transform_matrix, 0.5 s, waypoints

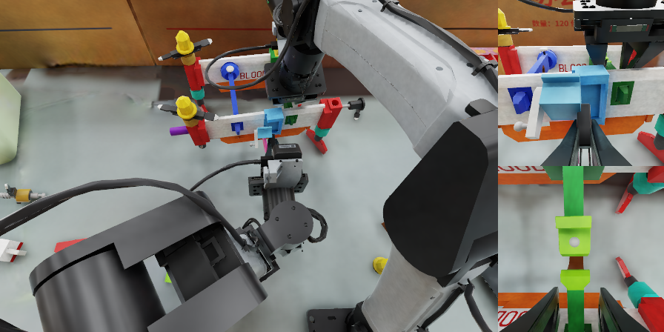R 427 -83 146, 26 0 -96, 9 -100 2, 34. L 321 -46 138, 100 3 1, 3 -100 2, 10. Camera 80 6 553, 43 -1 -90, -3 -100 0
right matrix: 0.961 0.089 0.263 0.427 0.091 -0.996 0.004 -0.083 0.262 0.020 -0.965 0.146; gripper: 0.034
left matrix: -0.008 0.032 0.999 0.321 0.022 -0.999 0.032 -0.046 1.000 0.022 0.007 0.138; gripper: 0.010

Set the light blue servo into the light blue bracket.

right matrix: 0.955 0.097 0.281 0.429 0.099 -0.995 0.008 -0.083 0.281 0.020 -0.960 0.144; gripper: 0.021
left matrix: -0.006 0.028 1.000 0.321 0.027 -0.999 0.028 -0.046 1.000 0.027 0.005 0.139; gripper: 0.000
